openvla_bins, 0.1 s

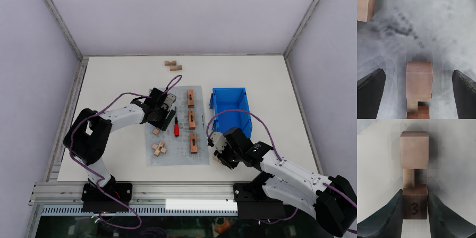R 195 178 955, -40 19 90, 55 -73 40, 18. L -78 22 1045, 27 6 96, 83 48 -27, 52. Camera 948, -2 -48 -88

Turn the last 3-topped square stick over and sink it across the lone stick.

125 120 118 135 122 132 0 128 124 124 131 130 127 153
